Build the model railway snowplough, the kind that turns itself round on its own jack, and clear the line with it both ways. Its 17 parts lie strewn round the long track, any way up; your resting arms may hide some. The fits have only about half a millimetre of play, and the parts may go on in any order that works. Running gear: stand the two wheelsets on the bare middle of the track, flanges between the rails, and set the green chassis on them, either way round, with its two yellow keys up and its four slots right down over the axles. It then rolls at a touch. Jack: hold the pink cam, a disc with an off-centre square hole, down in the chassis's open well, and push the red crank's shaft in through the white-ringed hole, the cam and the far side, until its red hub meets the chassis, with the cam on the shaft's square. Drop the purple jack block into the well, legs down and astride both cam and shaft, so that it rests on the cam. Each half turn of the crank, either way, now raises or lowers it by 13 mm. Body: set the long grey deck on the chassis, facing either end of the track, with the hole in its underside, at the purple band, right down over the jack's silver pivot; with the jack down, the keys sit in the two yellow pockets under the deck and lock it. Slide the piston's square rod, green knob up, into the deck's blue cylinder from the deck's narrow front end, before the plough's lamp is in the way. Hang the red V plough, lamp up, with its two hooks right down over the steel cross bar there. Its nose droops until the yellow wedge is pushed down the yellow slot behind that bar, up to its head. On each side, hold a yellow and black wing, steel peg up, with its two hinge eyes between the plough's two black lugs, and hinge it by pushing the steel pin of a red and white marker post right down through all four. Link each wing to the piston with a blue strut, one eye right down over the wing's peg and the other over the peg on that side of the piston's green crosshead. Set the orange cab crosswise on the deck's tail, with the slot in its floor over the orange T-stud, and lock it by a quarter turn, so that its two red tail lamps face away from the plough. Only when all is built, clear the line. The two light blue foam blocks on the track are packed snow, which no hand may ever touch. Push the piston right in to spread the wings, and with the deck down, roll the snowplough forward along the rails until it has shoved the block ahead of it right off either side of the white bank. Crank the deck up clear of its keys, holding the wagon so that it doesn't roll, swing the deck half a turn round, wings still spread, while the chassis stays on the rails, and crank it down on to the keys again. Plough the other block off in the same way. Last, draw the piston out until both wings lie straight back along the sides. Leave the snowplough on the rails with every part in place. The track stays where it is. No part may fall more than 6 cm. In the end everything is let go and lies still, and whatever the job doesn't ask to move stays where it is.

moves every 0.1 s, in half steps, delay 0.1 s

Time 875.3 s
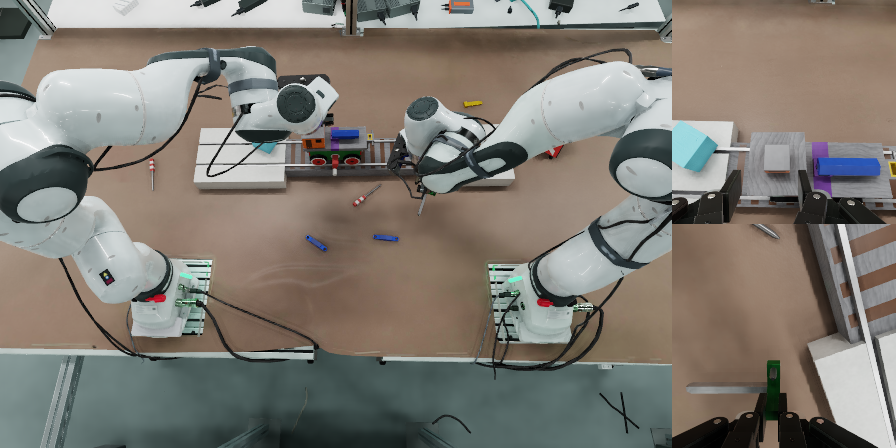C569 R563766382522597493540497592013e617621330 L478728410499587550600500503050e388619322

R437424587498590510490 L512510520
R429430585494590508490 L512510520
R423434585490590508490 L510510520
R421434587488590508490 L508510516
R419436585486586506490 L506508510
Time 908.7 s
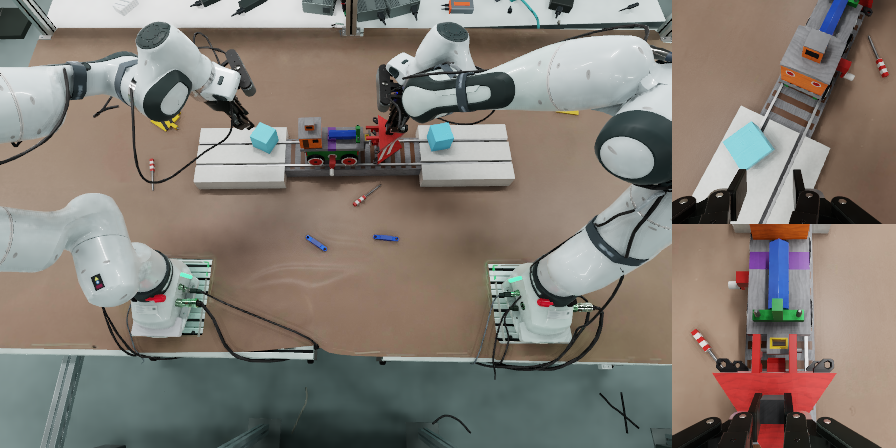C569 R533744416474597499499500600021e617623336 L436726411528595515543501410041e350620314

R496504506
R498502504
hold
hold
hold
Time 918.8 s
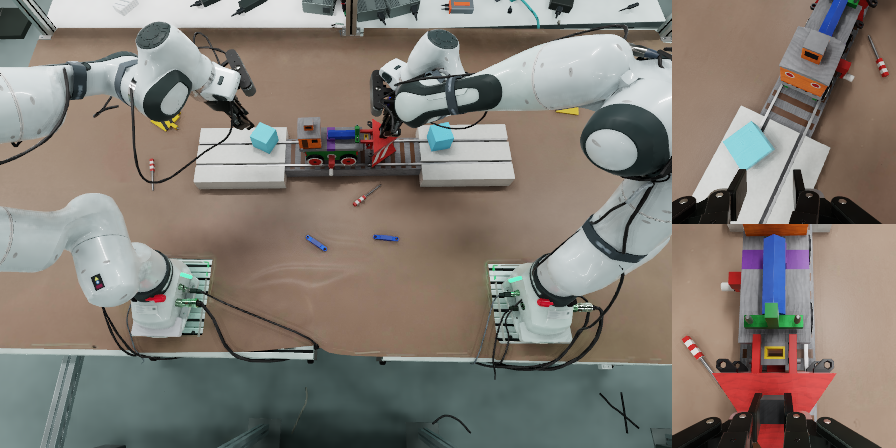C569 R529750417474596499499501600021e614626341 L436726411528595515543501410041e350620314

R504504498
R504504498
R504504498
R504504498500500498520
R504504498500500498520
R504504498500500498520
R504504498500500498511
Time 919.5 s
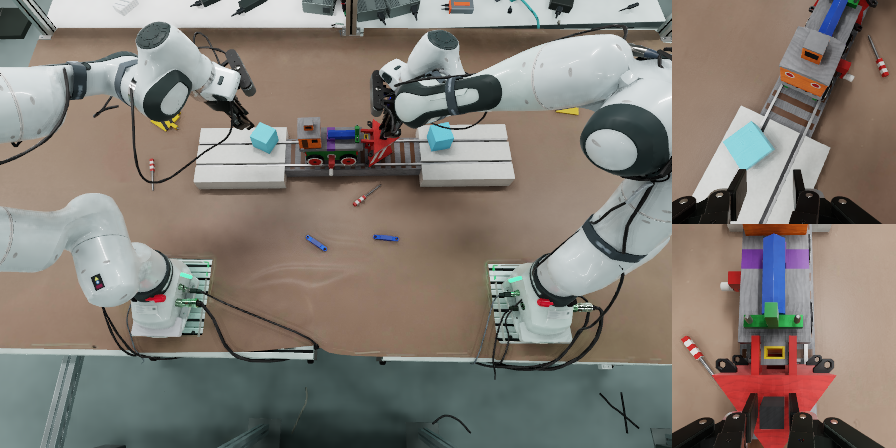C569 R529750417474596499499501600035e614626341 L436726411528595515543501410041e350620314

hold
R502496500
R502494500
R502494500
R502494500
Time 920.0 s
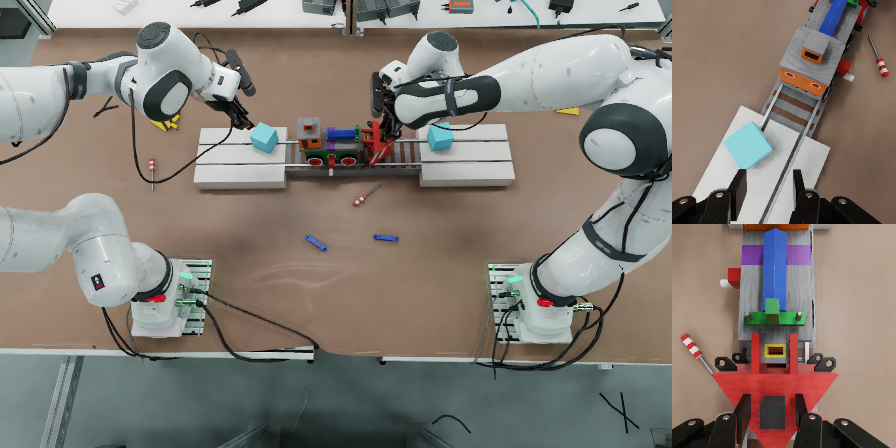C569 R530751417474597499498501600041e614626341 L436726411528595515543501410041e350620314

R502494500
R502494500
R502494500
R502494500
R502494500
R500494498
R500496498
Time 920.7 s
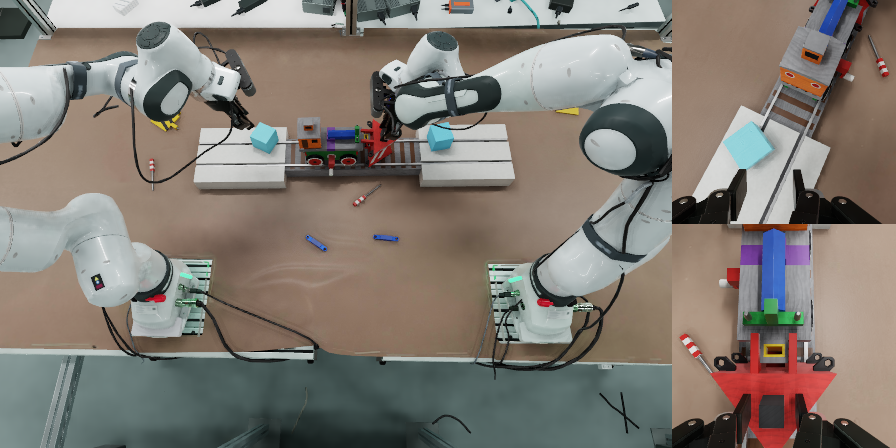C569 R530751417474597499499500600041e614626341 L436726411528595515543501410041e350620314

hold
hold
R502502498
hold
hold
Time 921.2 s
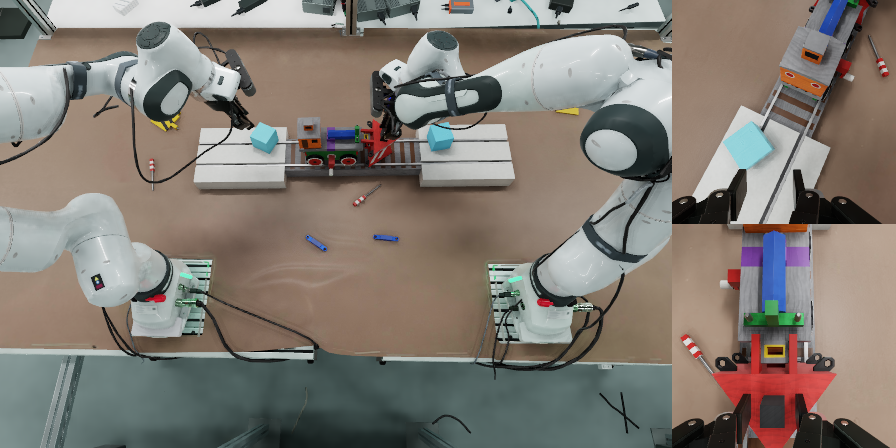C569 R530750417474597499499500600041e614626341 L436726411528595515543501410041e350620314

hold
hold
R504482500500500500510
R510466500500500500510
R514448500500500502509
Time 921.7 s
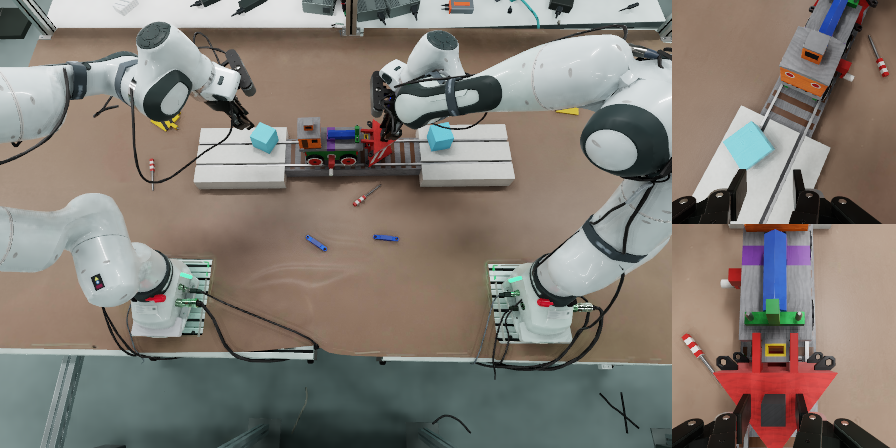C569 R530750416475597499499501600046e614625340 L436726411528595515543501410041e350620314

R516438502
R520432502500502500500
R524432504500506500500
R540444518494528492500
R556456533492550484500
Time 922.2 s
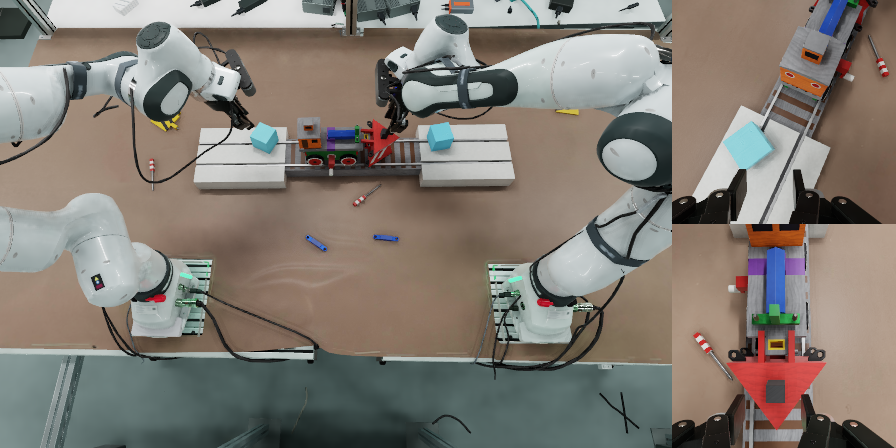C569 R533739417475597499501501600051e618622335 L436726411528595515543501410041e350620314

R568490549490574476500
R567518561490588474500
R565542565492596474500
R557558567494598474500
R551566570498600474500
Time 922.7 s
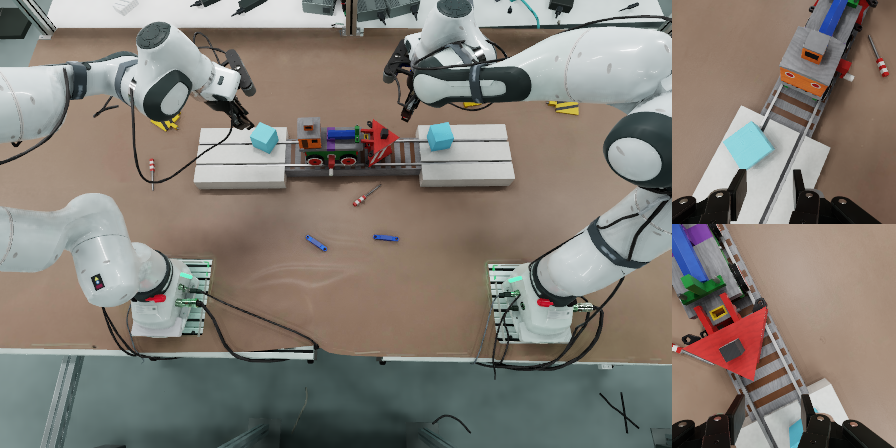C569 R548736425493600503550501587051e619622335 L436726411528595515543501410041e350620314

R547570570502600472500
R545568572506600474500
R545566572510598474500
R545566574516598474500
R547566574520598474500
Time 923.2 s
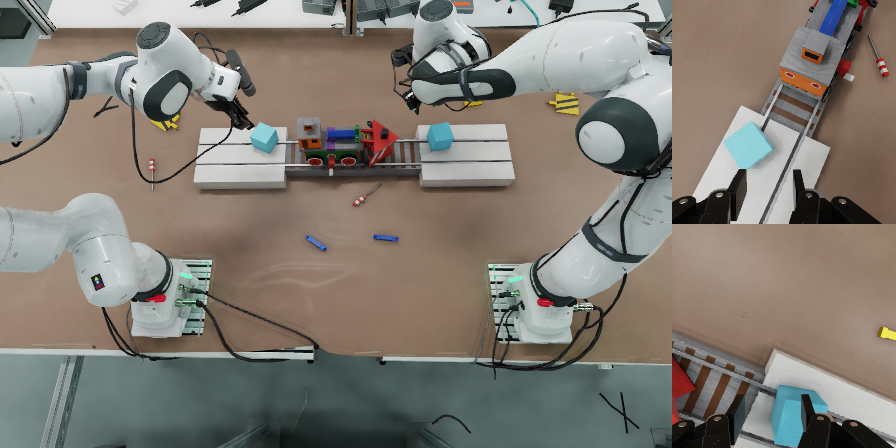C569 R562746436514599505592485536051e614627343 L436726411528595515543501410041e350620314

R547566572526596474500
R549568572530596474500
R549568572534594474500
R551568572538592474500
R551568572542590474500
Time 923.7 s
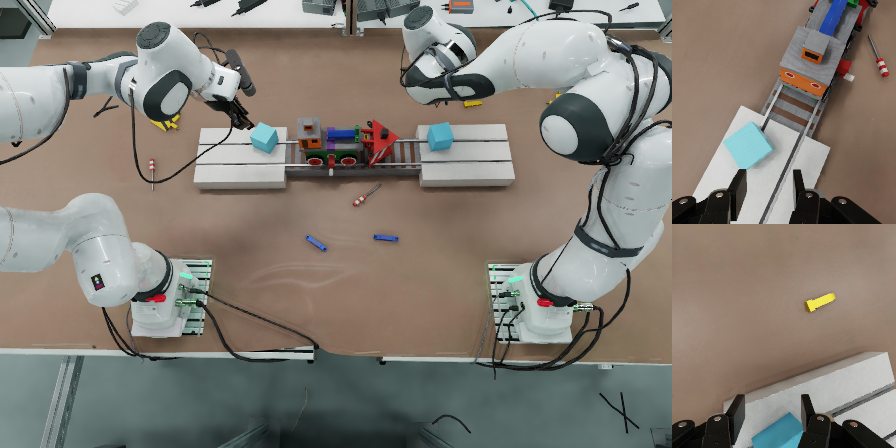C569 R574754448535593508590469469051e606635352 L436726411528595515543501410041e350620314

R551570572546588474500
R551570572550584476500
R551572572552580476500
R549570568552572476500
R547568564550566478500
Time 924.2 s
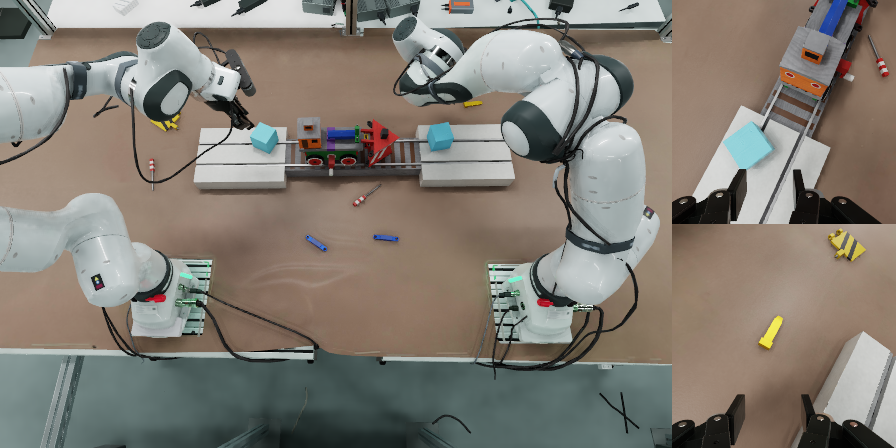C569 R587763459554584510550477417051e596646359 L436726411528595515543501410041e350620314

R543568556544554480500
R544568550538544482500
R540570536524526488500
R538570526514514492500
R522556516504504496500
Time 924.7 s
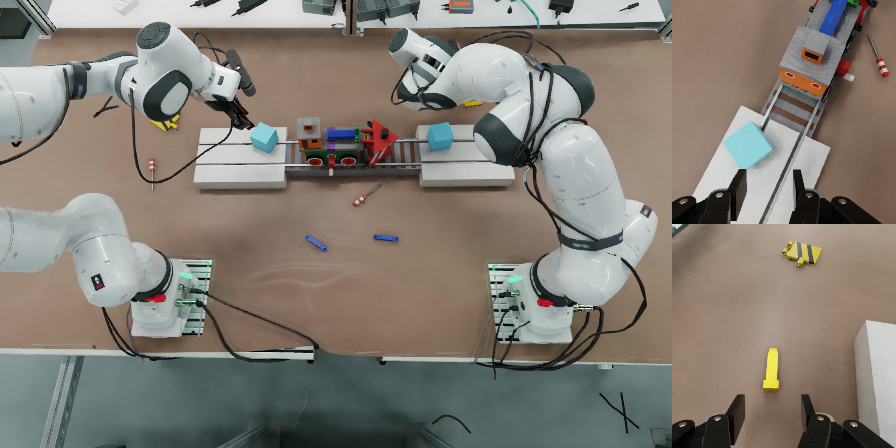C569 R597771467566574510518498402051e589658364 L436726411528595515543501410041e350620314

R508542512
R496532510
R494528508
R494530506
R496530504
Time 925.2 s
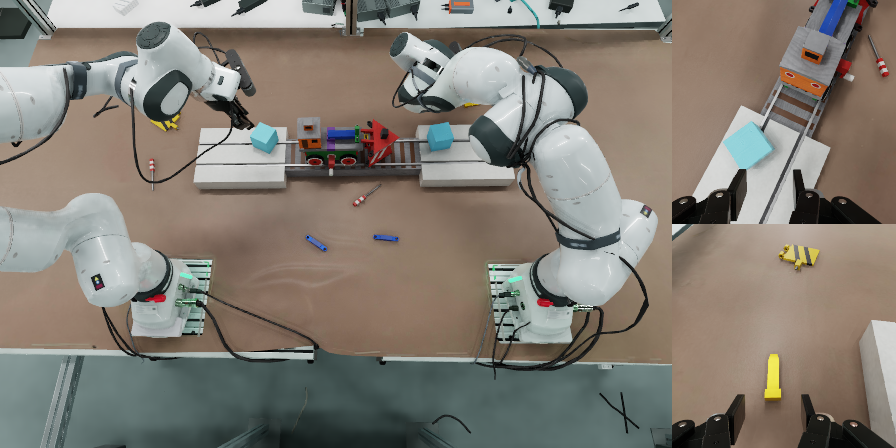C569 R599774469568573511516500401051e588662365 L436726411528595515543501410041e350620314

R496526502
R498518502
R498508502
hold
R496496498
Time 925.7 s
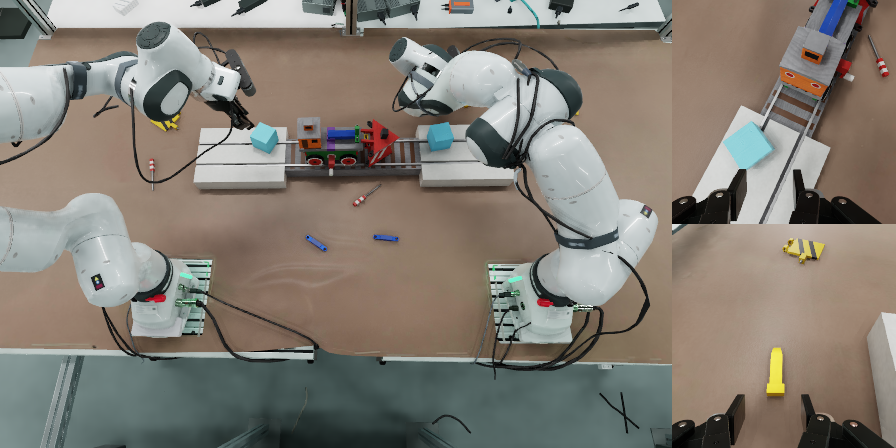C569 R599778470568573512517500402051e587664366 L436726411528595515543501410041e350620314

R496496496
R496498492
R498498492
R498498492
R500498492
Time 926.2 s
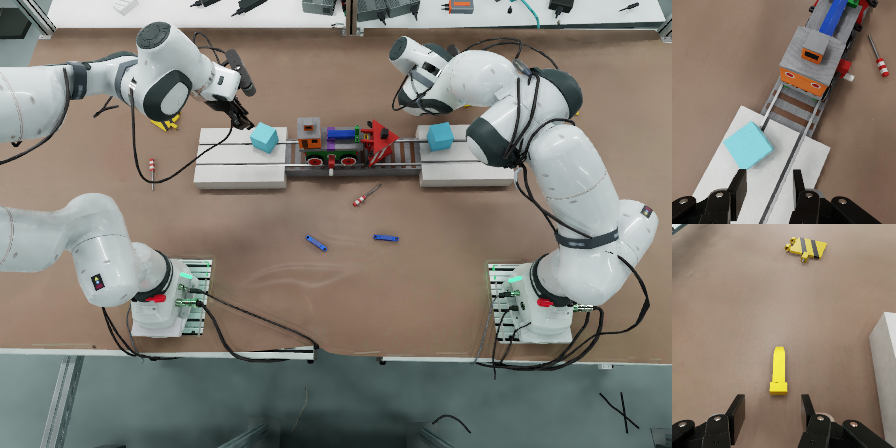C569 R599778470567573512518499402051e587664366 L436726411528595515543501410041e350620314

R500498492
R502496494
R502496494
R502496494
R502496494
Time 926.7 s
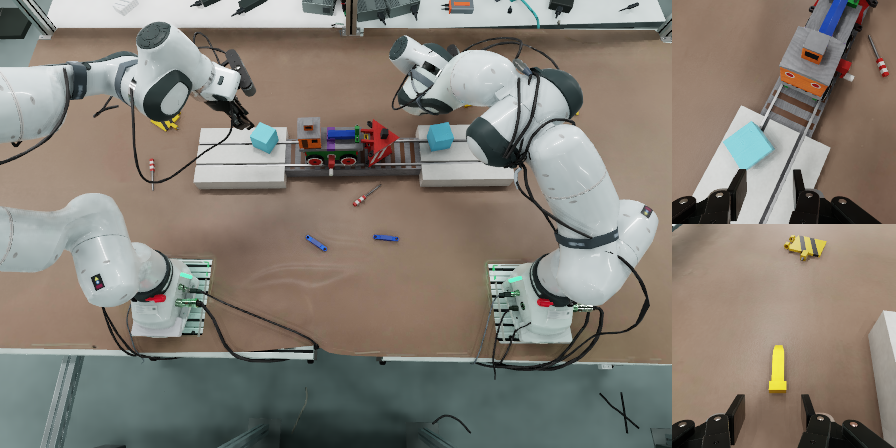C569 R599778470567574511518499402051e588664366 L436726411528595515543501410041e350620314

R502498494
R502500494
R502500494
R502502496
hold
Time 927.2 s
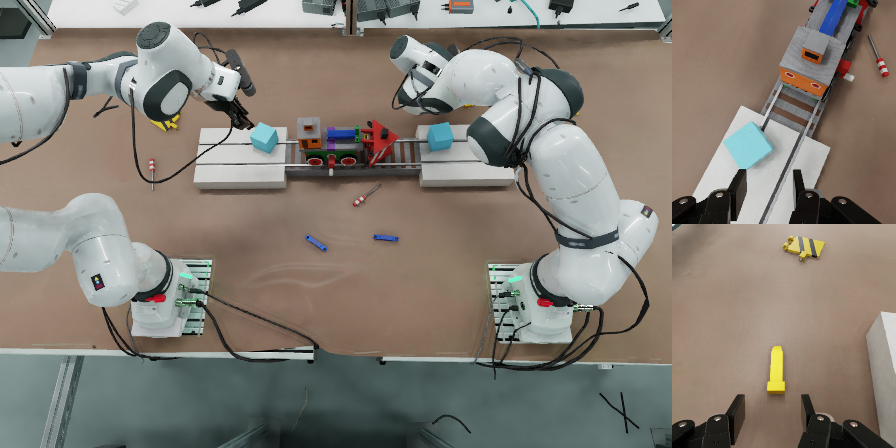C569 R599777469567574511517499402051e588664366 L436726411528595515543501410041e350620314

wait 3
R502504502
R508508502
R508510502
R510512504
R512514508
R510514510
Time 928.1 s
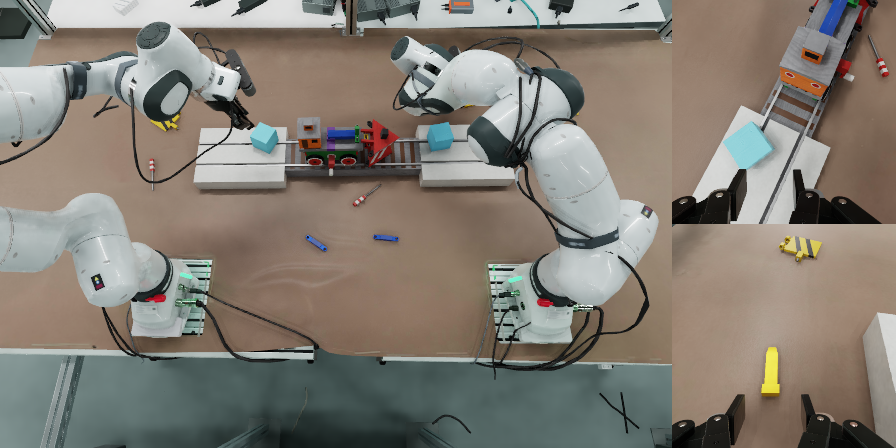C569 R600778468567574510517498401051e588663366 L436726411528595515543501410041e350620314

R512518512
R512520512
R510520512
R510522514
R510522514
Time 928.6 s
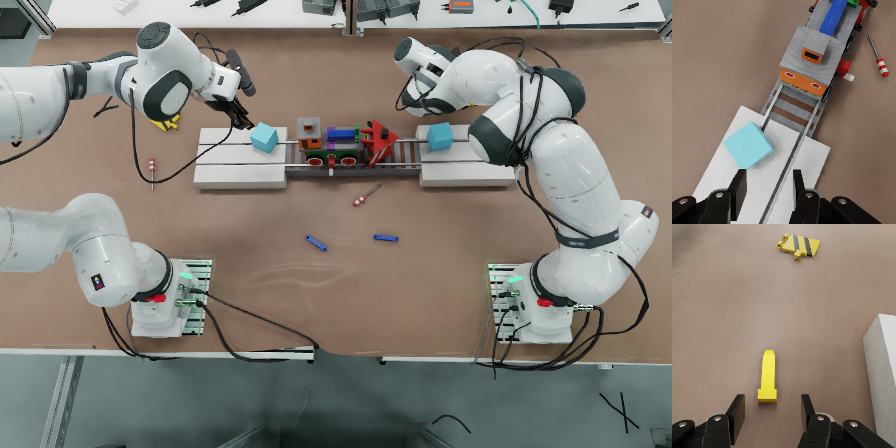C569 R602780468567574509516497401051e588663367 L436726411528595515543501410041e350620314

R510522516
R512524516
R512526518
R512526518
R512528520
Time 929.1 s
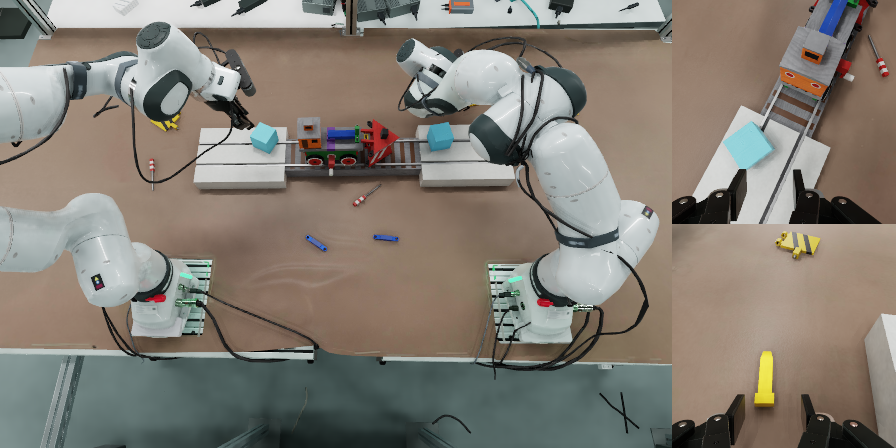C569 R604781468566574509516497401051e589663367 L436726411528595515543501410041e350620314

R514528520
R512528520
R514528520
R514528520504496498500
R512526520504496498500
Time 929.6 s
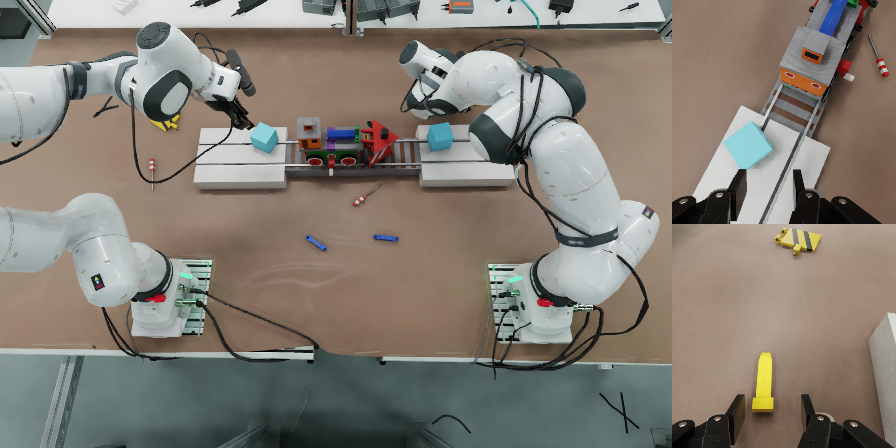C569 R606784468566574508516497401051e589664368 L436726411528595515543501410041e350620314

R510522520504496498500
R506518520504496498500
R504514520504496498500
R502514520504496498500
R502514520504496498500
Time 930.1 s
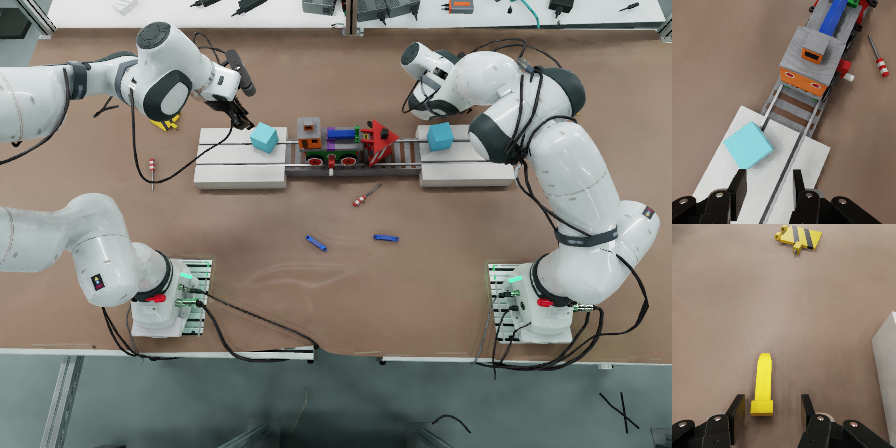C569 R607785468566575509516497401051e589665369 L436726411528595515543501410041e350620314

R504512518504496498500
R504508516
R504502514
R502496512
R500492510
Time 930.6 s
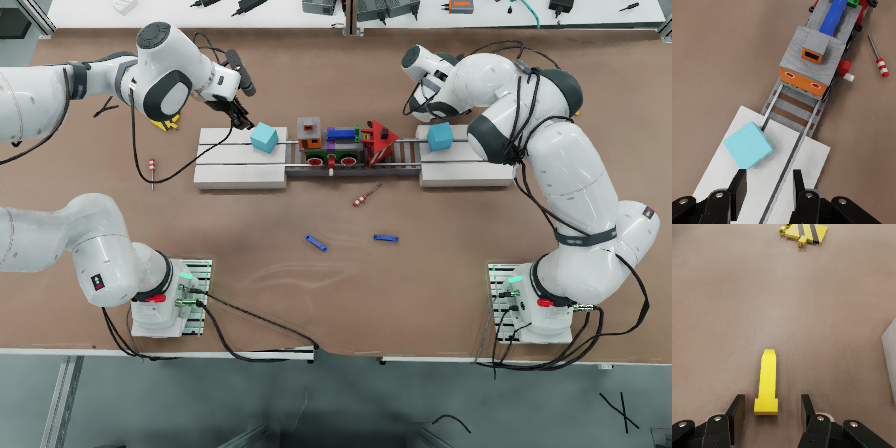C569 R607788469566575510517498402051e589667369 L436726411528595515543501410041e350620314

R500492506
R502494502
R502498498
R502498496
R502500496
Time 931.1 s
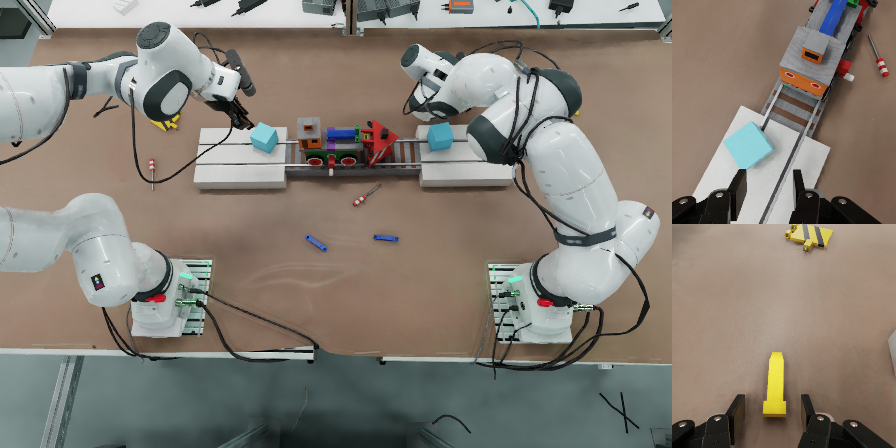C569 R607787471566574511518499402051e589667369 L436726411528595515543501410041e350620314

R502500496
R502500496
R500498496
R500498496
R500498496
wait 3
R498498498500500500460
R500498498500500500460
R500498498500500500460
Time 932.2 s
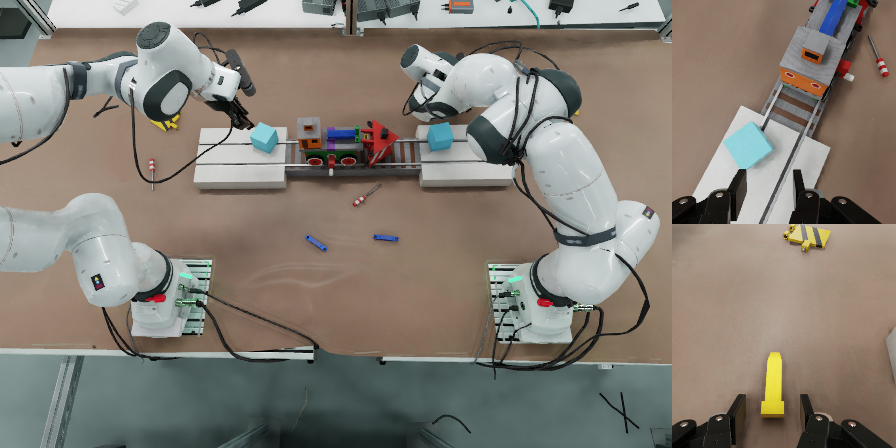C569 R607787471566574511518499402041e589667369 L436726411528595515543501410041e350620314

R502498498500500500467
R502500500500500500481
R502500500500500500481
R502500500500500500481
R500500498
R500500498
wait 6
R500464498
R498428498
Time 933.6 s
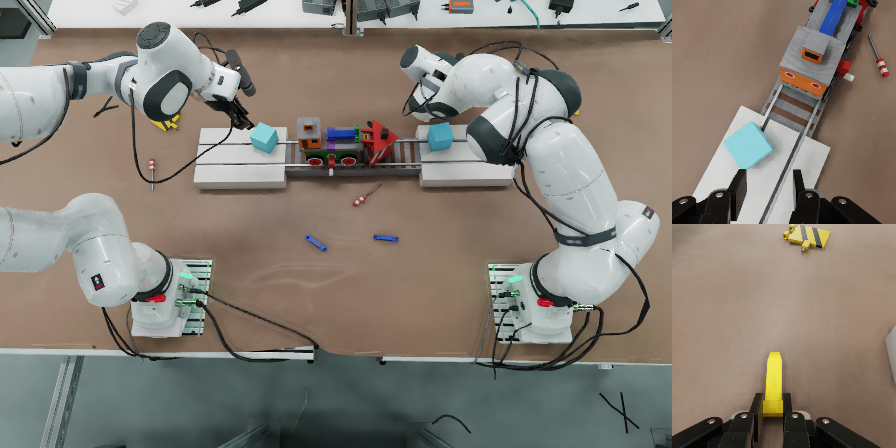C569 R607787471567574511518499402020e589666369 L436726411528595515543501410041e350620314

R476390484500502512490
R452366468498502524490
R430362447496502538490
R417368429492500546490
R407382417489502554490
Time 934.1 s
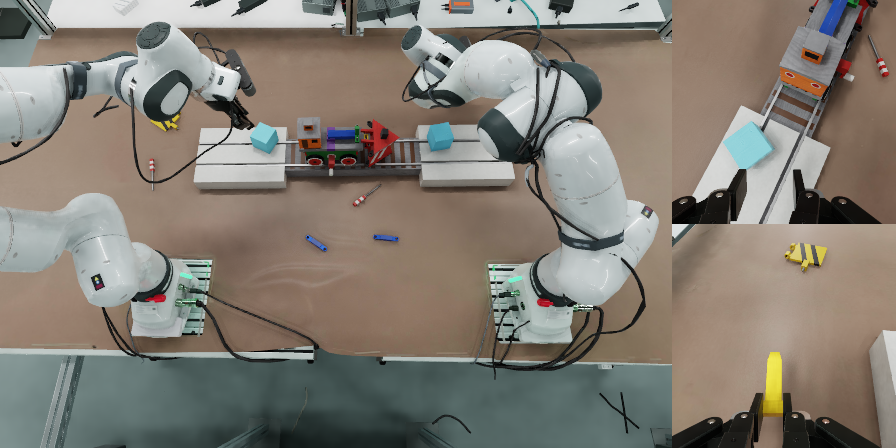C569 R602768470561578513517504401020e592655363 L436726411528595515543501410041e350620314

R401394413487500556490
R393410411489500560490
R389422413489500562490
R381438417491500564490
R379448421493500566490
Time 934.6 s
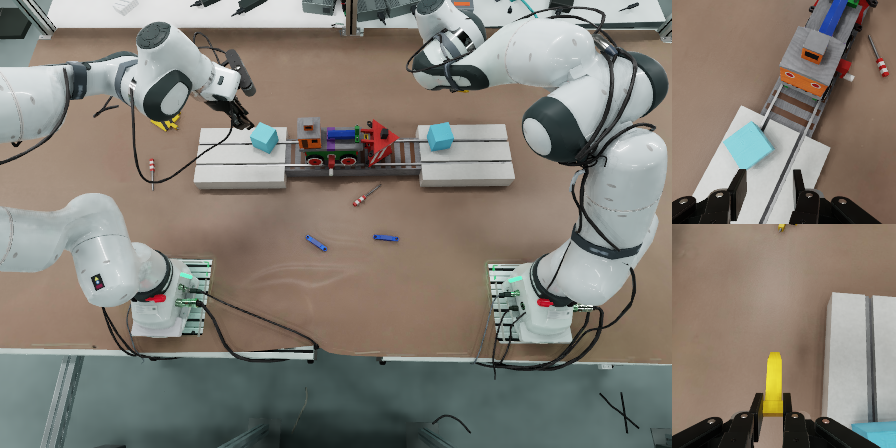C569 R584750457535593509512505401020e603636351 L436726411528595515543501410041e350620314

R377454425493500568490
R379456427495500568490
R379452429495500568490
R381448429495500568490
R381444431495502566490
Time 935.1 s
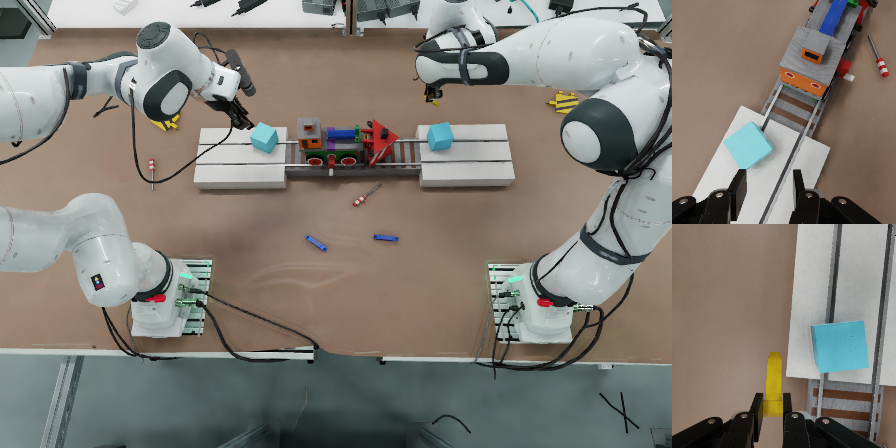C569 R561743442499600504508504400020e612627342 L436726411528595515543501410041e350620314

R383442433497502566490
R383442435497502566490
R385440437499502564490
R389440441499504564490
R391438443499504562490
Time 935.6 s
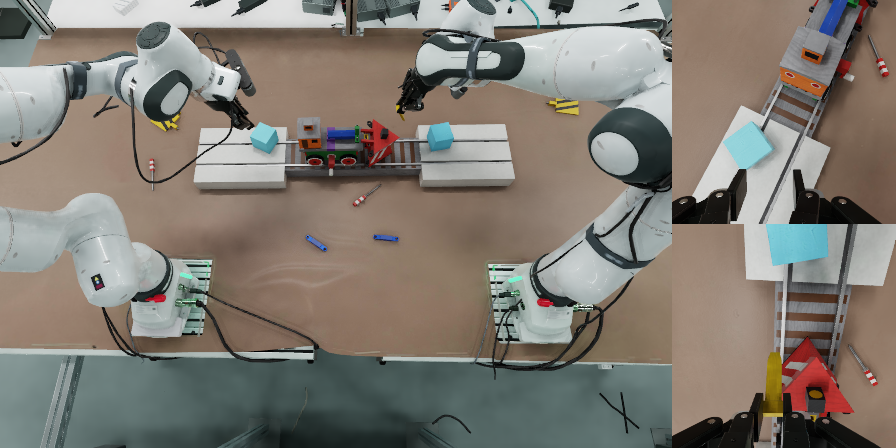C569 R539737428461592499505501400020e617623336 L436726411528595515543501410041e350620314

R400440451499504558490
R408442457499506554490
R432470473502506542490
R450498484504504532490
R472522500506504520490
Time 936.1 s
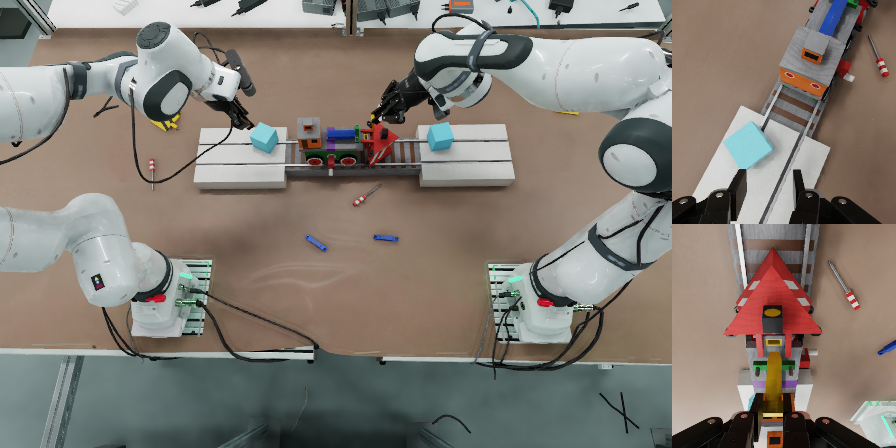C569 R521731416435576496503497400020e617622332 L436726411528595515543501410041e350620314

R486536514506504514490
R490526524506504510490
R490512530508504508490
R488496532508504506490
R488490532508504506490
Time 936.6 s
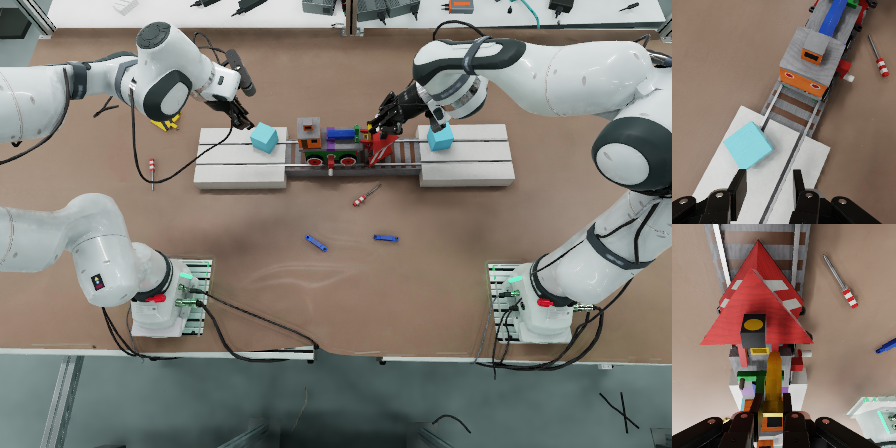C569 R520737413431573495503497400020e616622334 L436726411528595515543501410041e350620314

R488490532508504506490
R488490532508504506490
R488490528506504506490
R488492522504502506490
R490496514
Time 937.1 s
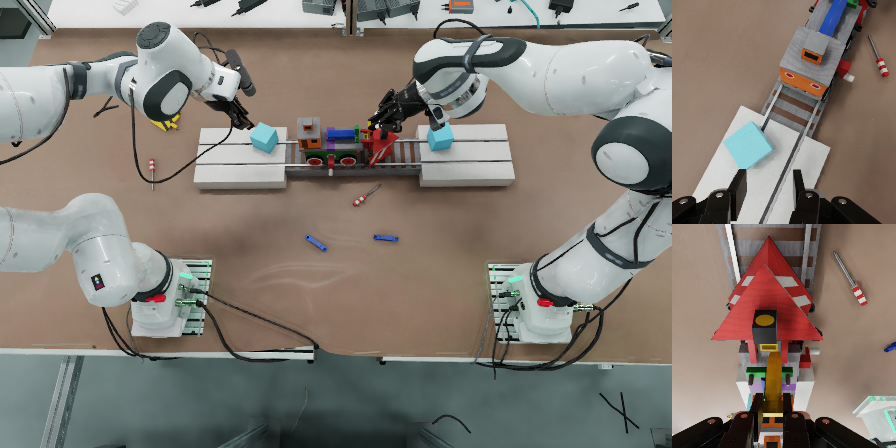C569 R519736415430571499501500400020e615623334 L436726411528595515543501410041e350620314

R494498508
hold
hold
R500498496
R500498496
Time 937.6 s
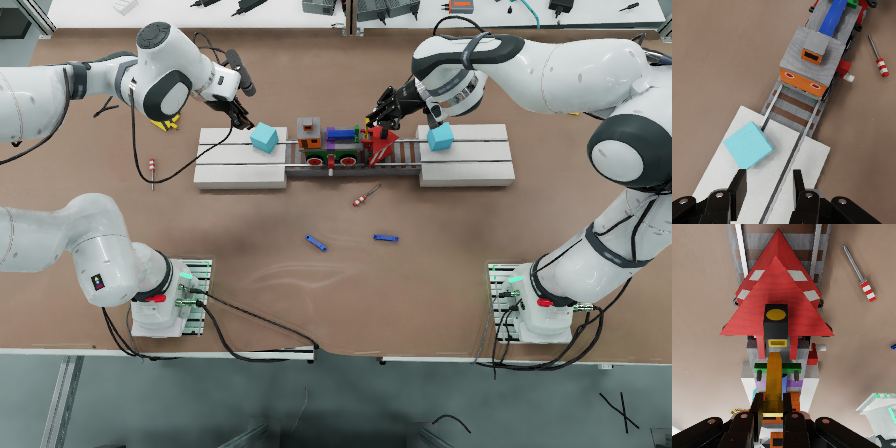C569 R518736417429571499501500400020e615623335 L436726411528595515543501410041e350620314

R502498496
R502498496
R502498496
R502498496
R502498496
R502498496
R502498496
R502498496
R502498496
R502498496
R502498496
R500512496
R500524496
R500524496
R498522498
R498516500
R496514502
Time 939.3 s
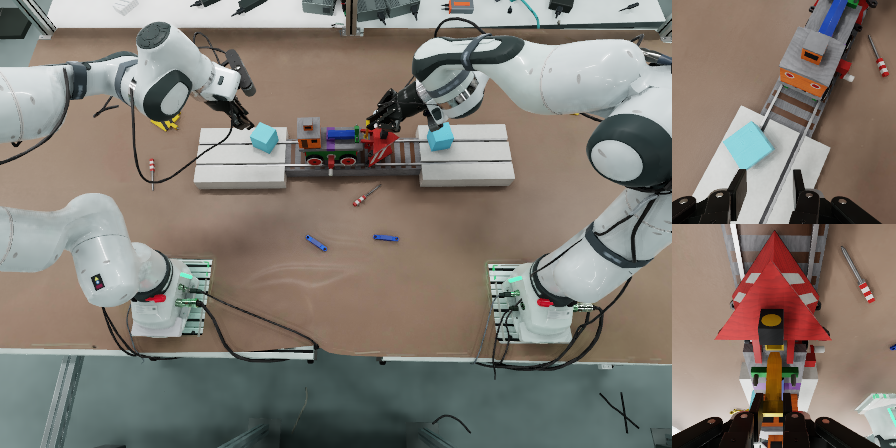C569 R518738416429570499501500400020e615623335 L436726411528595515543501410041e350620314

R496512502
R496512502
R496512504
R496508504
R496504506
R496500506
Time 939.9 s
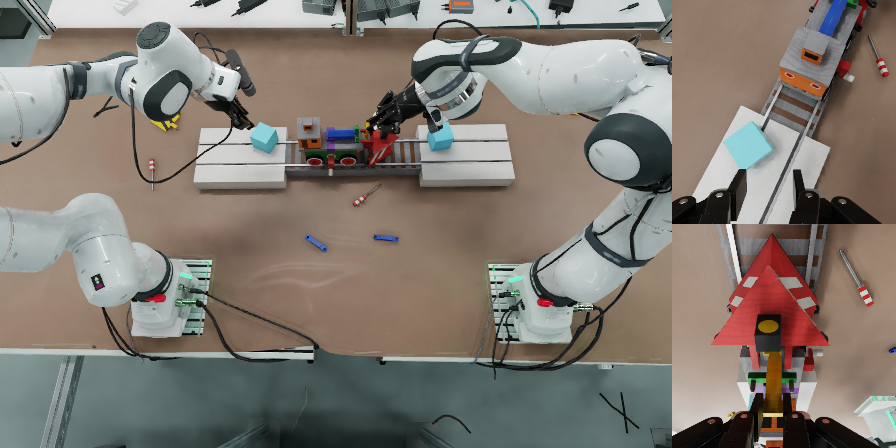C569 R519740416429570499502500400020e614624336 L436726411528595515543501410041e350620314

R496498508
R496496506
R498498506
hold
hold
